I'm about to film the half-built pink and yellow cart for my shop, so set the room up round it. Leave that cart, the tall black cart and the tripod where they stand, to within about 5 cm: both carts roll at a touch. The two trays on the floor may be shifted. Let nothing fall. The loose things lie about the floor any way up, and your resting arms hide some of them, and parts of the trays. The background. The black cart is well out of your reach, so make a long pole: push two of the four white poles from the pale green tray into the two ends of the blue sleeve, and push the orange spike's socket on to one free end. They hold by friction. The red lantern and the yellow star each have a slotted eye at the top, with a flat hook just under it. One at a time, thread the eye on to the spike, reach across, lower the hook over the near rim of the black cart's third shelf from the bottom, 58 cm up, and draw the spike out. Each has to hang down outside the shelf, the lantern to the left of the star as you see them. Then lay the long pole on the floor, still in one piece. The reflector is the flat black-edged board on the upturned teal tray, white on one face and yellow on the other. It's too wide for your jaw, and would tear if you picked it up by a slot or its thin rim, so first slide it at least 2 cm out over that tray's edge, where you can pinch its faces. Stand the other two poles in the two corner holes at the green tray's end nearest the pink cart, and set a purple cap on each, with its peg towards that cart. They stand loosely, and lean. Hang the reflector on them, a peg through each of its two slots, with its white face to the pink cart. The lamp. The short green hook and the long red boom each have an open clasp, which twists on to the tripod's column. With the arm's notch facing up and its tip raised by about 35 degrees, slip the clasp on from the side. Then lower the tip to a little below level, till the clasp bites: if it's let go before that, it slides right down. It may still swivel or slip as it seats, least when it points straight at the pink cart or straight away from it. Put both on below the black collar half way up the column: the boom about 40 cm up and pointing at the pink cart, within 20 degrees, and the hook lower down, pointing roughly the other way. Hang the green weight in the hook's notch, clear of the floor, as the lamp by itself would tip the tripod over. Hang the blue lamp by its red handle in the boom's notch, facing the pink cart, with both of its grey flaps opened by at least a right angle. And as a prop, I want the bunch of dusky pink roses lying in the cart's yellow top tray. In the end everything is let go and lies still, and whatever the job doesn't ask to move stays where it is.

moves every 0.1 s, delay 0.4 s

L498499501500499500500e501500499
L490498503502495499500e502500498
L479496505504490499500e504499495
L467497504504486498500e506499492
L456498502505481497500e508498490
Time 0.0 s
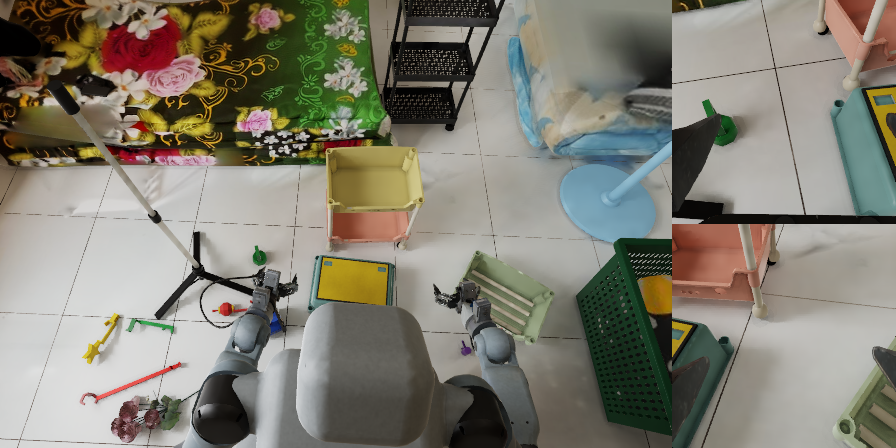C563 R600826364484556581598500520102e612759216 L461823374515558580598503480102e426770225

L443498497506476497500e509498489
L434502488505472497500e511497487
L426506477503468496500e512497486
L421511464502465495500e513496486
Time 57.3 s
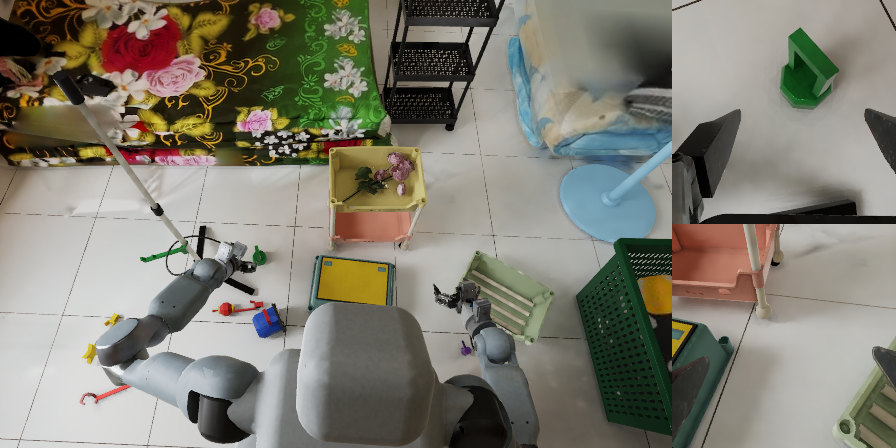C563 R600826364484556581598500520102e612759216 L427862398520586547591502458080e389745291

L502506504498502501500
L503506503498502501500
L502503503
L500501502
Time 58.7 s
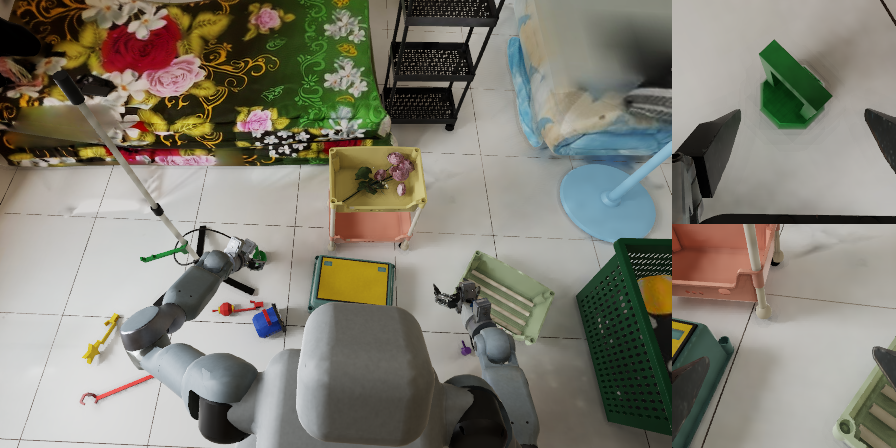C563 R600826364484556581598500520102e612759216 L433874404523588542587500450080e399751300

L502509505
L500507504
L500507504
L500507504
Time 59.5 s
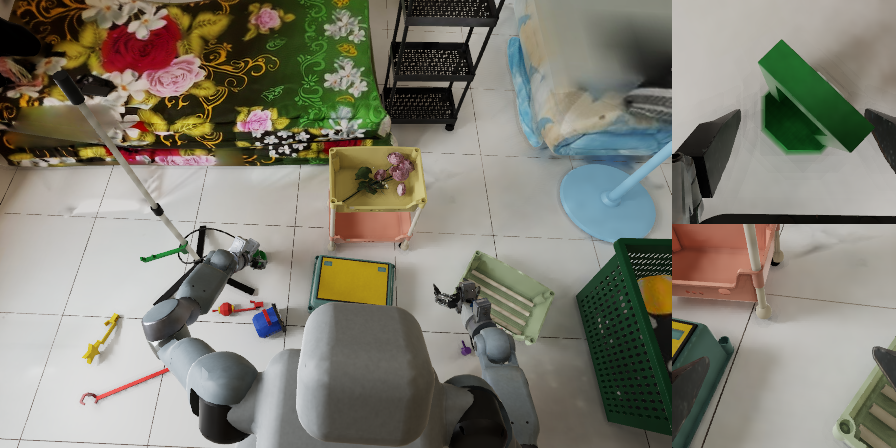C563 R600826364484556581598500520102e612759216 L434881408523588542587501450080e407756306

L499500501500500500460
L500499500500500500460
L500499501500500500460
L500499501500500500460
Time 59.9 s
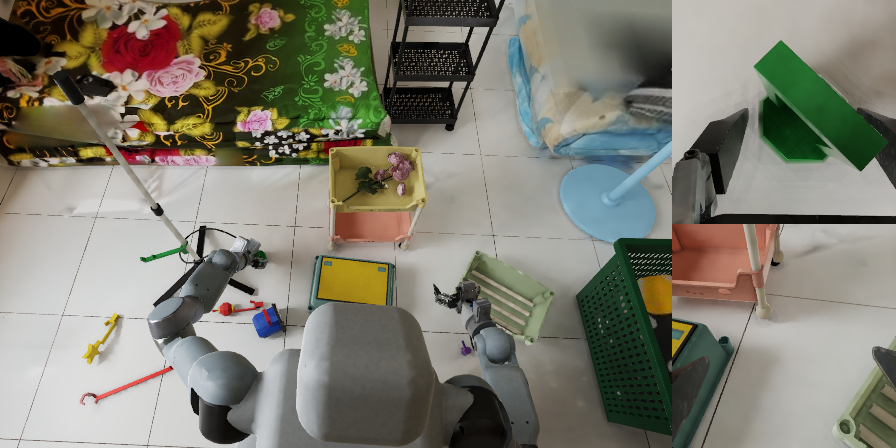C563 R600826364484556581598500520102e612759216 L434882408523588541587501450054e409757307

hold
hold
hold
hold
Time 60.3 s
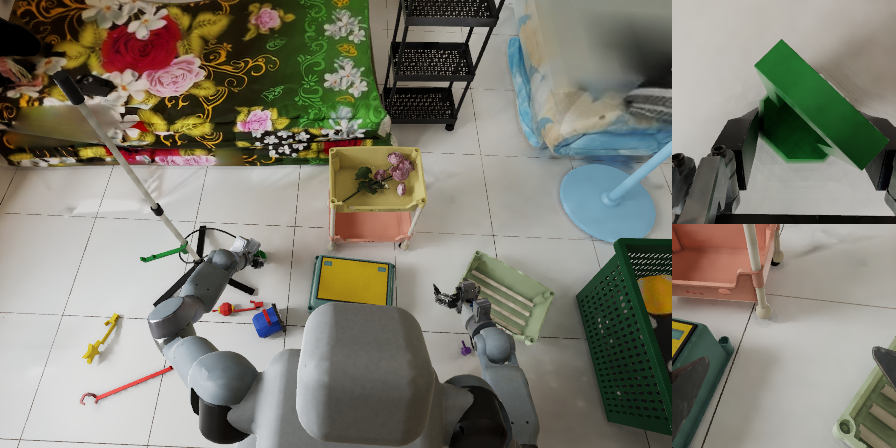C563 R600826364484556581598500520102e612759216 L434882408523588541587501450054e406755306

L500480500
L500460500
L498449498503497496490
L499449493505494492490
L491460478505491489490
L484467471505488488490
L480473472505488491490
L482476476505490493490
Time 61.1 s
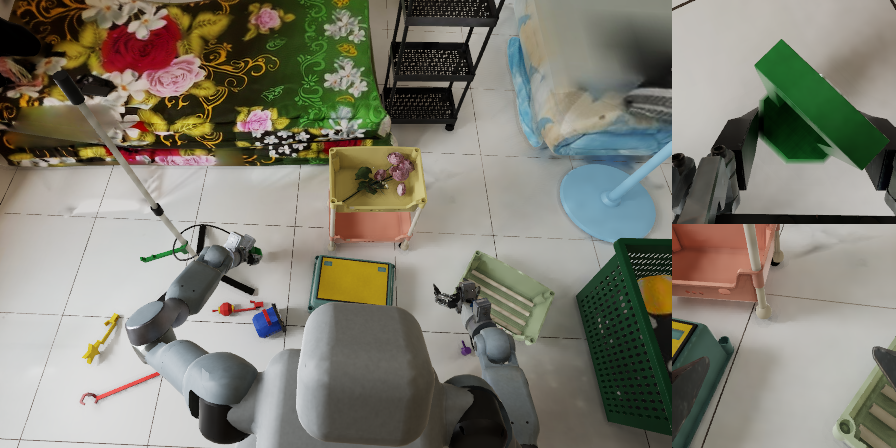C563 R600826364484556581598500520102e612759216 L430865404525586545590497456054e394748296

L488479483505493494490
L483482484505493497490
L477482484505492499490
L478484485504493499490
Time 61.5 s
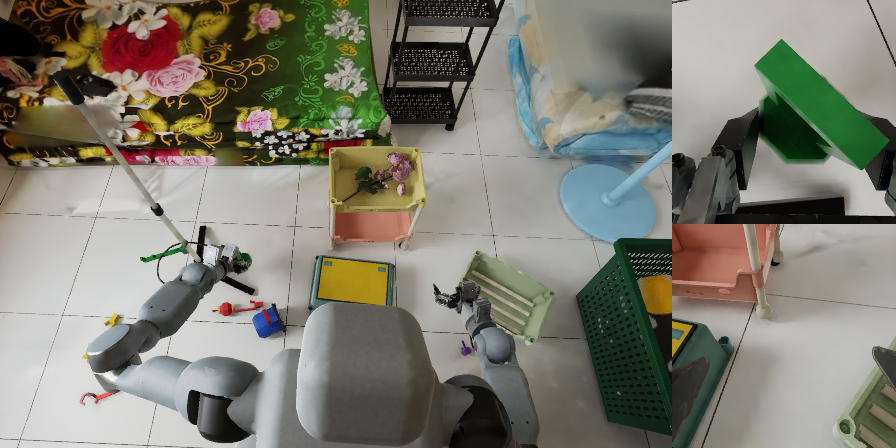C563 R600826364484556581598500520102e612759216 L421856392527580553595488470054e384739283

L477487486503495500490
L475487486503497501490
L473489488503497502490
L473489488501500499490
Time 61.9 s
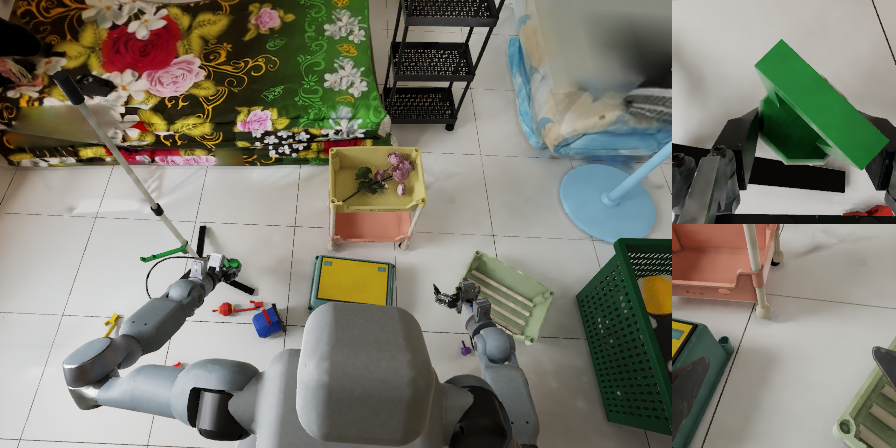C563 R600826364484556581598500520102e612759216 L412851385522577560597488479054e378731276

L474489485500503495490
L470489488500502496490e495484493
L464493489499501497490
L466494489499502496490
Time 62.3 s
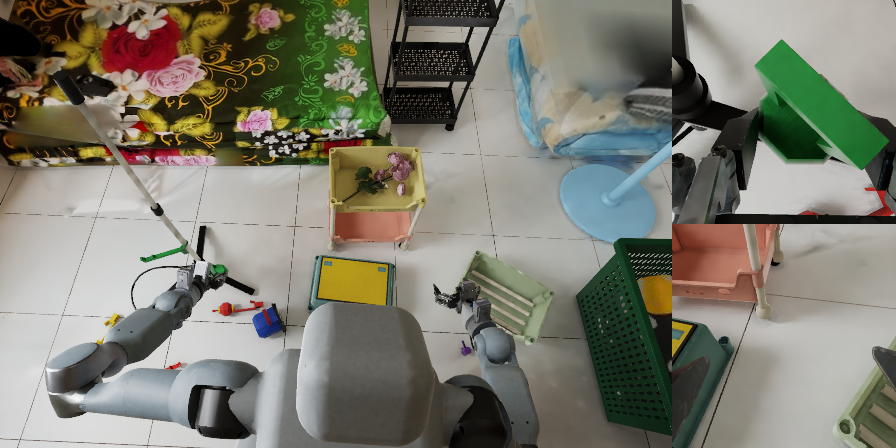C563 R600826364484556581598500520102e612759216 L404848378523576561597487479054e375723272

L465495491500501497490
L462496493
L463497492501500499490
L465498492
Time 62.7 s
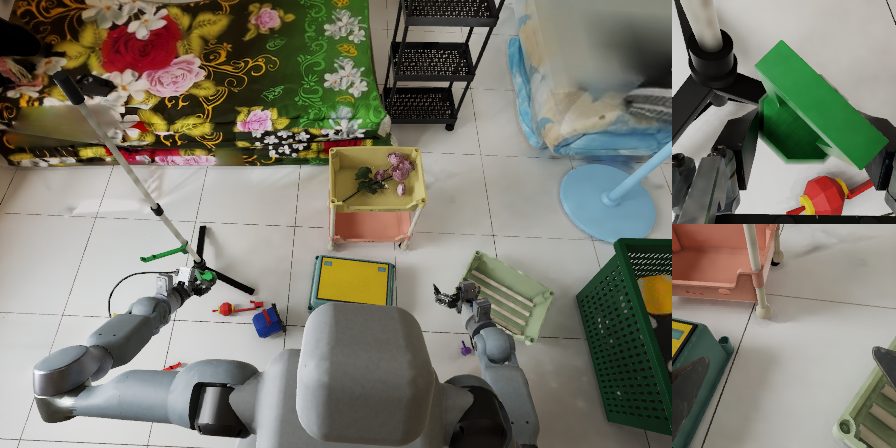C563 R600826364484556581598500520102e612759216 L394847372530576558595481476054e374719271

L462498493500500501490
L463498493
L464499495
L463498496501499503490
